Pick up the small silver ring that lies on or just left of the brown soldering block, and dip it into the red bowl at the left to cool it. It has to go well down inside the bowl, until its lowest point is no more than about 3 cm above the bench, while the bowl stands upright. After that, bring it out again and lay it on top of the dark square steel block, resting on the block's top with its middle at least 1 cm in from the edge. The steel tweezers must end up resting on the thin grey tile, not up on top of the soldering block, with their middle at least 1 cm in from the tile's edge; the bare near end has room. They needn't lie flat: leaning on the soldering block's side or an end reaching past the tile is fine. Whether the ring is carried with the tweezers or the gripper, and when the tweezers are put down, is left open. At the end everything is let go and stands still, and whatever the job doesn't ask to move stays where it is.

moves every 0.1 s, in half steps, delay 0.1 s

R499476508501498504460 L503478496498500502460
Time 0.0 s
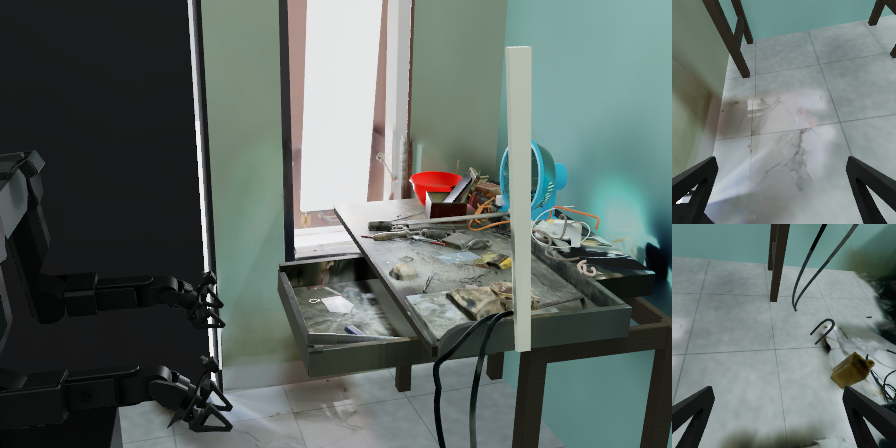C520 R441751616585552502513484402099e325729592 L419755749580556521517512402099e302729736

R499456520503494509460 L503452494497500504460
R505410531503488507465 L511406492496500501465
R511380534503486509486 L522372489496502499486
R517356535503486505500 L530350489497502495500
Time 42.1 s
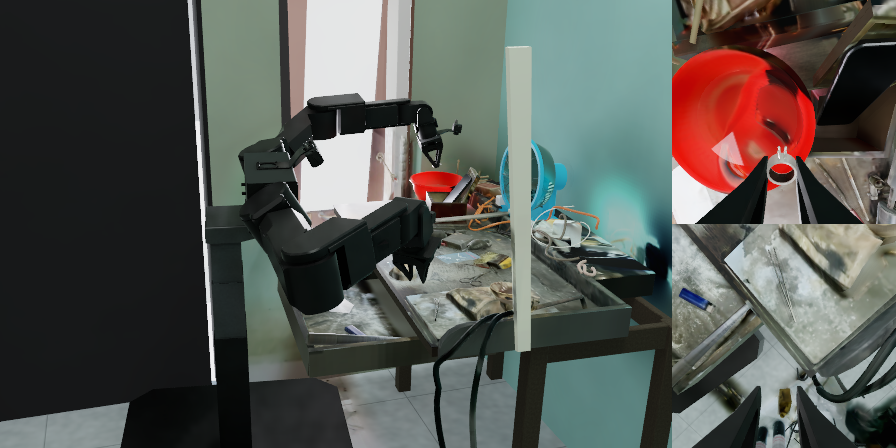C520 R542672625517594530588499453027e486626548 L578669836528596500502499400021e489619817

L515556556501492504500
L513576540502492502490
L507584525501498506490
L507578511501498506504
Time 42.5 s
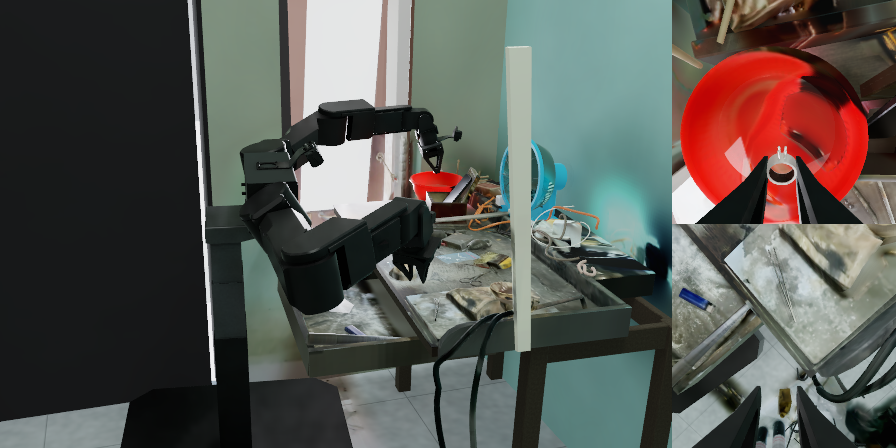C520 R542672625517594530588499453027e486626548 L580678846528596500504499400021e496622814

L510566503
L504562497501500506490
L505556495501500506490
L507548495501502504504
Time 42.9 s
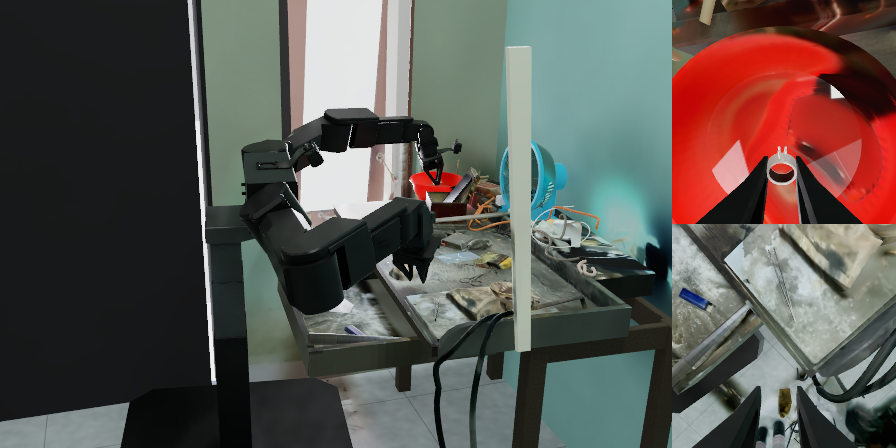C520 R542672625517594530588499453027e486626548 L581688848528596501505499400020e499627813

L505536495
L503534496501500506490
L504534497
L505538495501500504504
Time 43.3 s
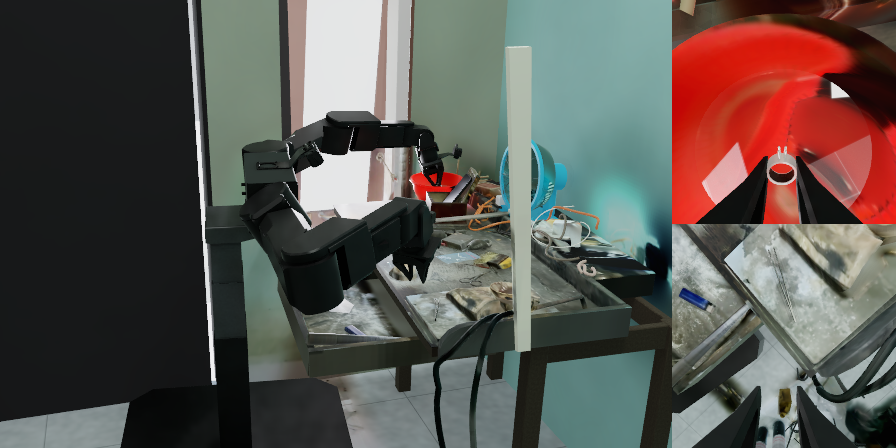C520 R542672625517594530588499453027e486626548 L581691848527596500505499400020e501629813

L505536493
L503534492501500504490
L503538492
L501532492501502506504
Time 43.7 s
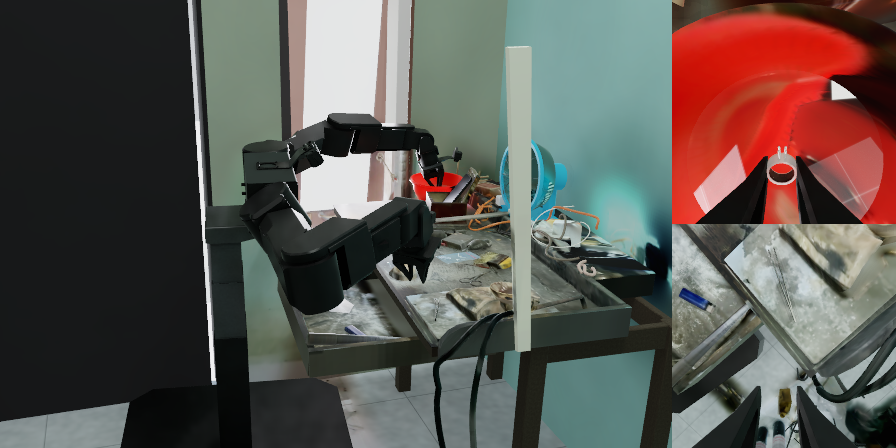C520 R542672625517594530588499453027e486626548 L582694848528596501505499400020e501630813

L501526492501502506500
L505520495501502504490
L503520494
L503520494501500504504
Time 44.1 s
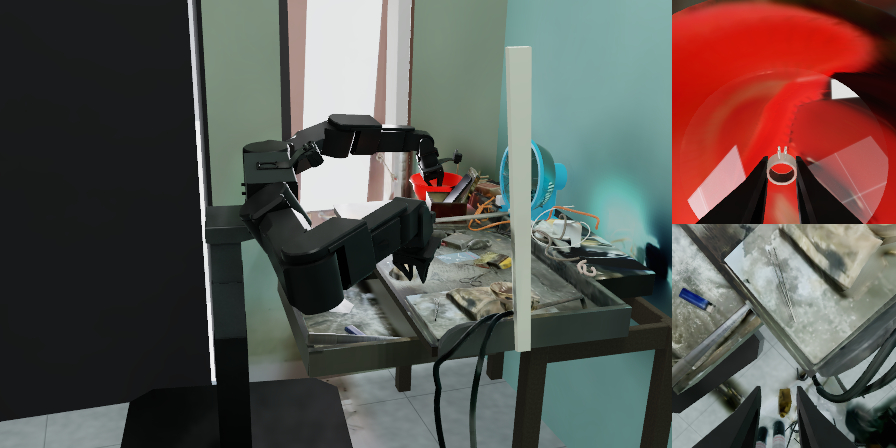C520 R542672625517594530588499453027e486626548 L581695848528596500505499400020e502631812

L503522492
L503516494501502504490
L502508498
L500502502500498500504
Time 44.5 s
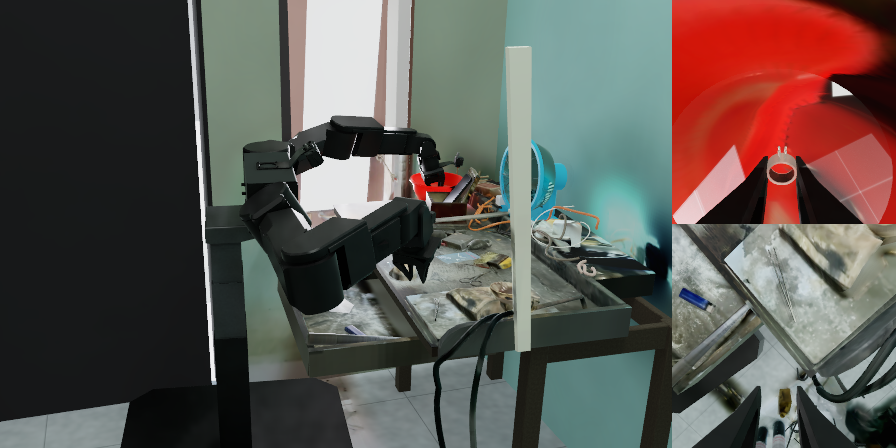C520 R542672625517594530588499453027e486626548 L582698847526597501504499400020e503632812

L498502502
L496502499500500502490
hold
L498500500500500500504
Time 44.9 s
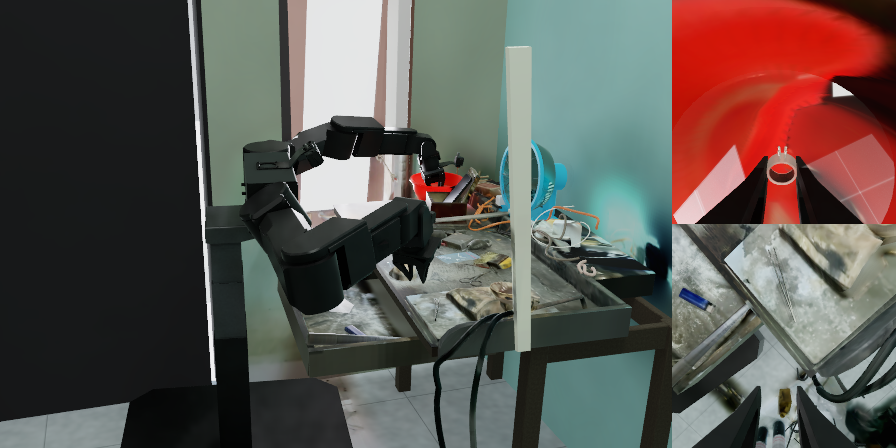C520 R542672625517594530588499453027e486626548 L582698847526597501505500400021e503632811

L496476499
L494452501500500500490
L494406499
L493370505
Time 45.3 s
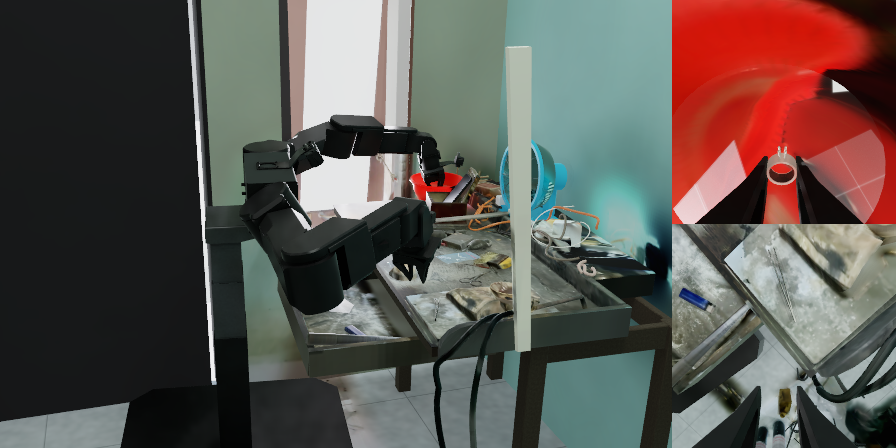C520 R542672625517594530588499453027e486626548 L581695846523597501504499400021e502630812

L490370483501500494490
L488390456
L489432428500508498504
L493466418500510500490
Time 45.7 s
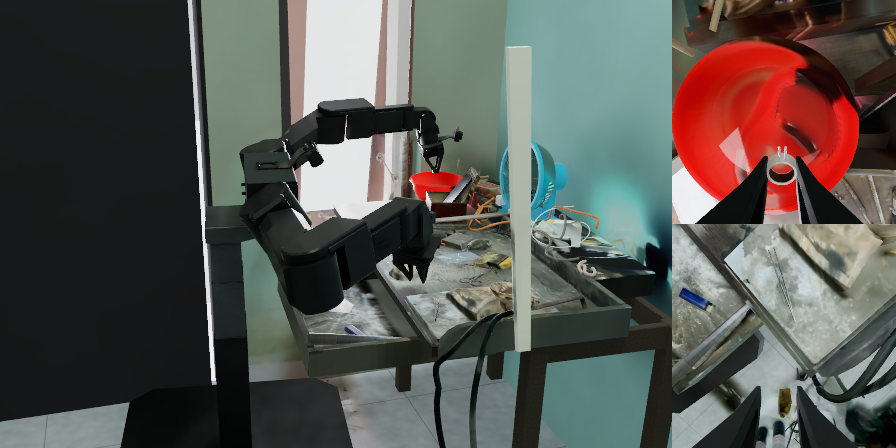C520 R542672625517594530588499453027e486626548 L579674842524597501508499400021e494621815

L489486420500510502493
L488486424502508502493
L488484426502508502493
L490488424502508500490
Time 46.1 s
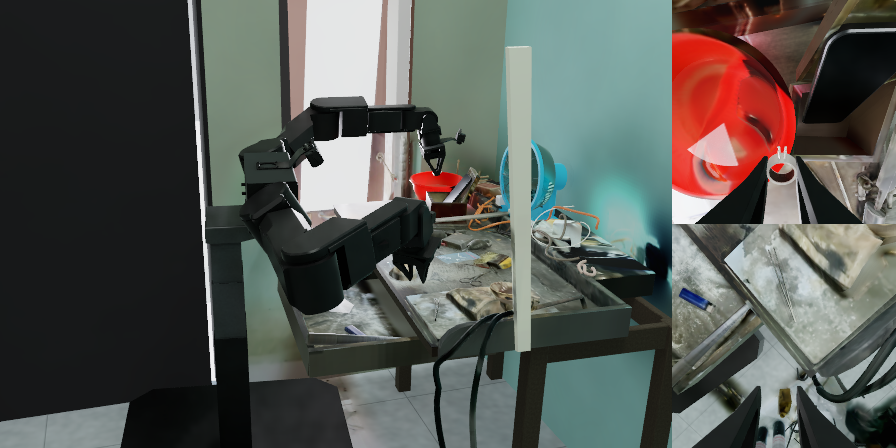C520 R542672625517594530588499453027e486626548 L577673826520598500505499400021e490618816

L492490424500506500490
L492490424500506500490
L496488427500506500490
L503488420500508502490
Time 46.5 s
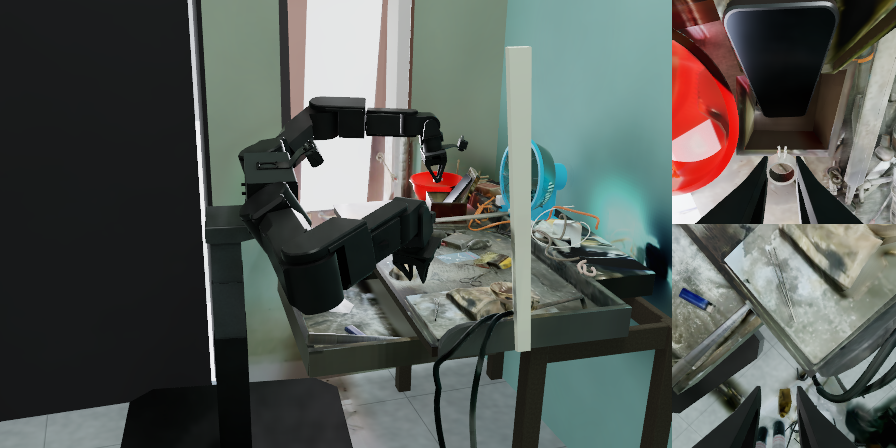C520 R542672625517594530588499453027e486626548 L576675813518598500504500400021e489617816

L509490416500508502490e523472481
L514490409502510500504e531468476
L516490413504510501500
L516494413500508500490
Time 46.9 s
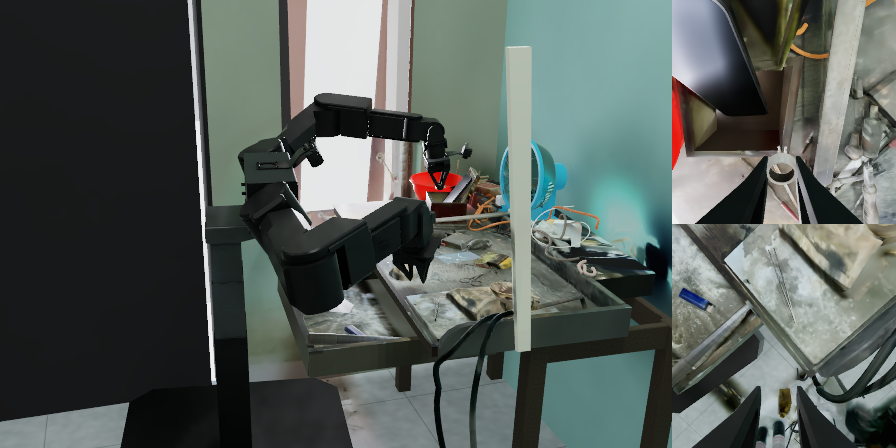C520 R542672625517594530588499453027e486626548 L577676799515599500503499400021e493615813

L517498418502508502490
L515502415501508504504
L516504413500508502500
L513510415499508504490
